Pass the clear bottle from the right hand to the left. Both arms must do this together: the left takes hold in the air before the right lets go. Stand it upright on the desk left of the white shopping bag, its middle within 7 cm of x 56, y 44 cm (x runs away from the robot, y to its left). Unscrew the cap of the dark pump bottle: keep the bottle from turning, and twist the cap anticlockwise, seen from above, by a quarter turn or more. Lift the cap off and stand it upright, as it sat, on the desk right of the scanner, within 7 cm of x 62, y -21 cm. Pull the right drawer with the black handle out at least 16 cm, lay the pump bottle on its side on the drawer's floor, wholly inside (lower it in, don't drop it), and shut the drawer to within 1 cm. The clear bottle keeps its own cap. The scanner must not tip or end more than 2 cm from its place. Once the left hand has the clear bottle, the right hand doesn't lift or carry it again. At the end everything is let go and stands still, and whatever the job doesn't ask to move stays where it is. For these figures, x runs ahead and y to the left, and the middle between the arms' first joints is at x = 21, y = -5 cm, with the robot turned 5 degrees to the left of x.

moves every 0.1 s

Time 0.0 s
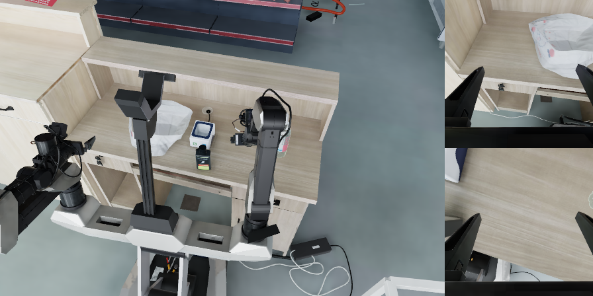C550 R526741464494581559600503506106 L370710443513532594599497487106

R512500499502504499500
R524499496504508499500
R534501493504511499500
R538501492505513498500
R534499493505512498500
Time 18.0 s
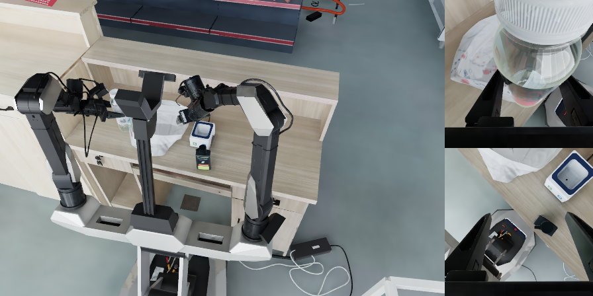C550 R469703457461580545586513550083 L399712480577549541548498412056

R508521496491511494500 L464500521501487500490
R506519496493506494500 L476499515501491500490
R506518497493507494500 L476499514501492500490
R507519497492510494500 L471498516501490500490
R507520496492511494500 L464499521501487500490
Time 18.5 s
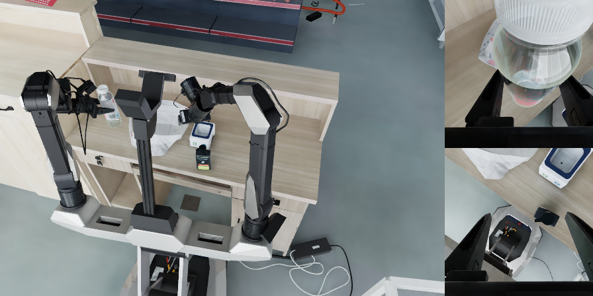C550 R471706458470585544593515533083 L385713487568549554563497423056

R506518496493506495500 L476498515501491500490
R506518496493506494495 L477501514501492500490
R508519497492510494495 L471504517501490500490
R509521496491511494500 L464507521501488501490
R507518496493506494500 L476504515501492501490
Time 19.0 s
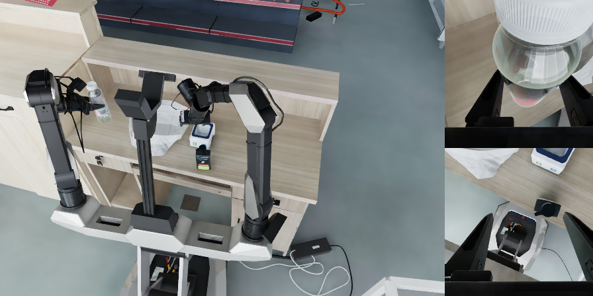C550 R473710457478589541597516518078 L372715495559549565575497434056

R507517497494507494500 L479509514501494501490
R508518497493510495500 L477514517502493500490
R509520496491511494500 L471521520501491500490
R508518497493507494500 L480516512500494501490
R508517498493507494500 L486520510500497501490
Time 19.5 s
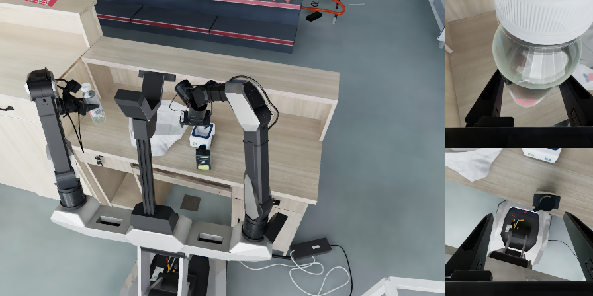C550 R474713457484592537599516502078 L362722502551549571582498442056

R510518497492510494500 L487524513501498500490
R511519497492511493500 L485533515500497500490
R509518497493507494500 L490524508
R509517497493507494495 L492523508
R510518497492510494495 L491526511
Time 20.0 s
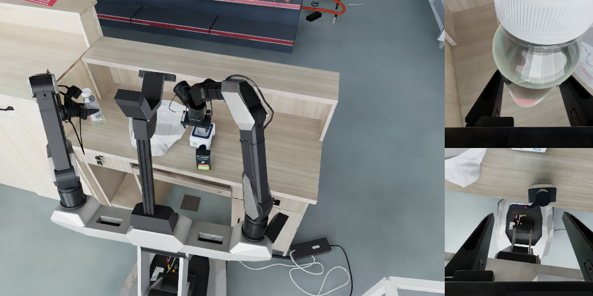C550 R476715457491594532598514487076 L358733506549548572583498444056

R510518497492510494500 L490532512500499500490
R509517497493507494500 L493524508
R509517496493508494500 L497517506
R510517496492510495500 L498514506
R510517496492509495500 L497515505
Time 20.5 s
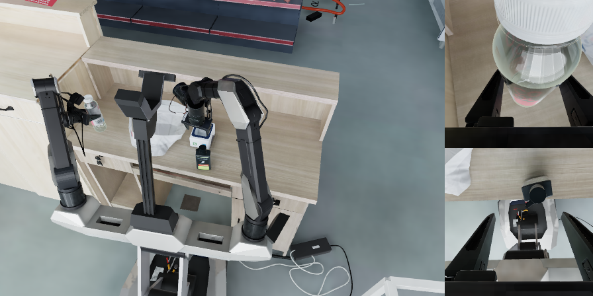C550 R478719457498597524594510468074 L355746510549549572584497445056

R509516497493507494500 L498513503
R507513496494503495500 L498506503
R507513496494504495500 L499504502
R509513496494506495500 L499504502
R509514496494506495500 L499506502
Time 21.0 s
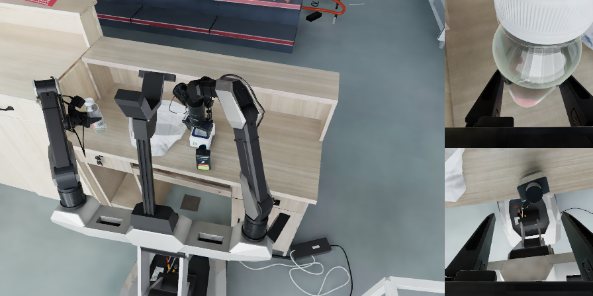C550 R479721457501598520591507460074 L354749510549549572584498445056

R509515496493506495500 L500507501
R508514496493506495500 L500507502
R508514496494505495500 L500506501
R507512496495503495500 L500505500
R507510496496501496500 L499505499
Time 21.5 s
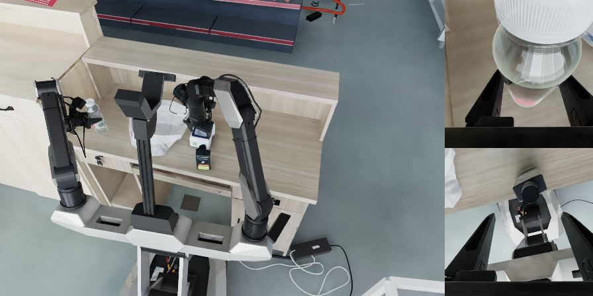C550 R480723457504599515587504451074 L354751511549548573583499445056

R506509496497500496500 L499504499
R507509496497500496500 L500504499
R506509496496500496500 L500504499
R506509495496500496500 L499504499
R507509496497500496500 L499504499
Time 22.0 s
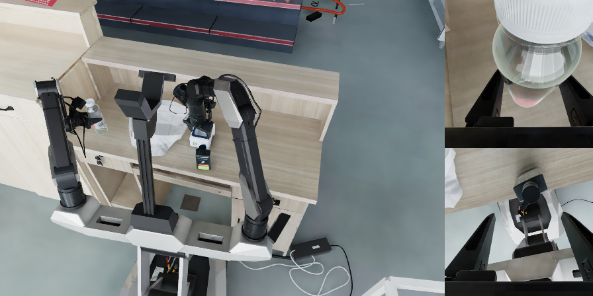C550 R480723457504599515587504451074 L354751511549548573583499445056

R507509496497500496500 L500504499
R507509496497500496500 L500504499
R507509496497500496500 L500504499
R507509495497500496500 L499504499
R507509495496500495500 L499504499
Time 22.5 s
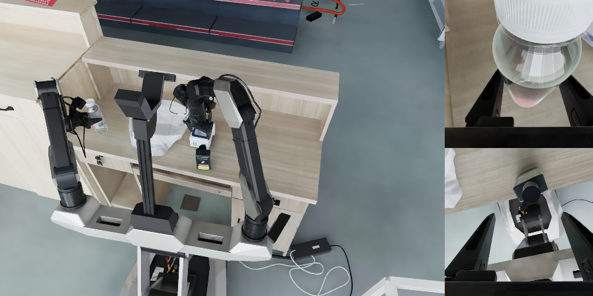C550 R480723457504599515587504451074 L354751511549547573583499445056

R507508496496500496500 L500503499
R506508496497500496500 L500503499
R506508496497500496500 L500503499
R506508496497500496500 L500503499
R506511496496505496500 L500503499499499500540
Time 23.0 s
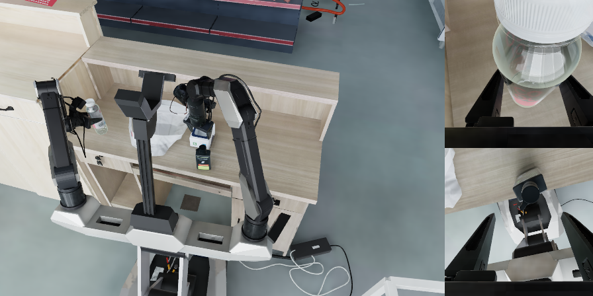C550 R480723457504599515586504450074 L354751511549547573583499445059

R507513495496509497500 L500503499499499500540
R507516495495514497500 L500503498499499500540
R508518495495519498500 L499503498499499500524
R508520495494519497500 L494497491499499500509
R508520494494519497500 L490491483
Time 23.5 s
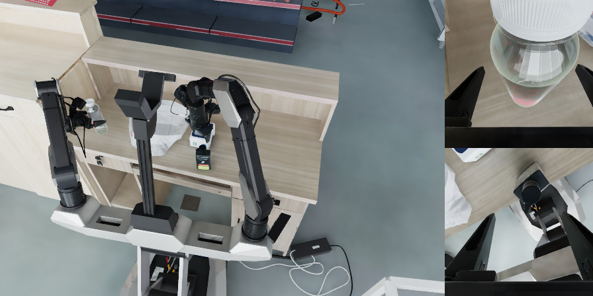C550 R480726457504599511568505427074 L354750510549547573583500445105

R507520494494518497500 L483484476
R507519494495517497500 L480481473
R508517495495512497500 L484486479
R508516494495511497500 L493482479498501500500
R508516494495515497500 L501476476498504500500
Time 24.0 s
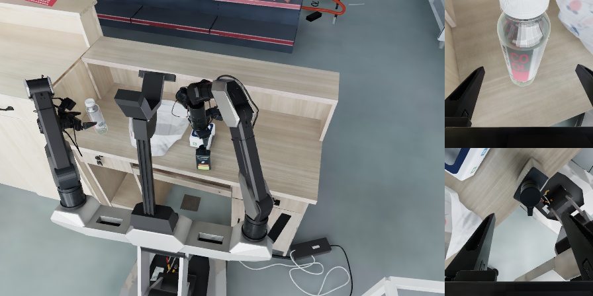C550 R481730456504600507545505411074 L349742499551548571582499443105

R508516494495512497500 L501476481499503500500
R508516494495510497500 L509478486499504501500
R508516494495512497500 L519479487498507501500
R507516494494512497500 L525473488499509501500
R507514494495507497500 L518481493500506501500
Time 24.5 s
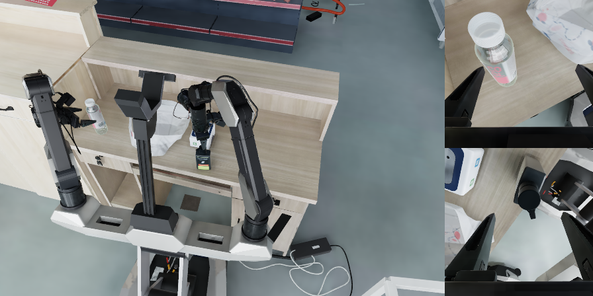C550 R481733456502600504527503404074 L356731493557550565575500434105

R507514494495508497500 L519483492499507501500
R508514494495512497500 L524484489498509501500
R508515494495513497500 L530478488499510500500
R508514494495507497500 L520484492500506500500
R508517493495506497500 L522489490499506500500
